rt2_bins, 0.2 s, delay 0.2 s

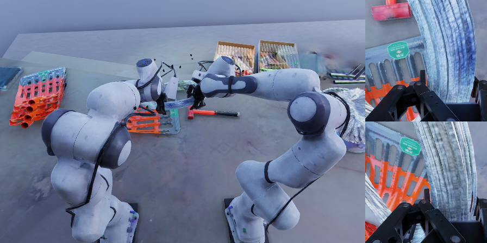R 530 -68 203, 2 49 -87, -89 -39 -24, 52. L 507 67 202, 6 -17 -98, -98 16 -8, 56. Camera -188 -17 1093, 56 -1 -83, -4 -100 -2

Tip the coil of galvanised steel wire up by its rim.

0 124 125 124 128 128 128 219 123 125 124 128 128 128 212
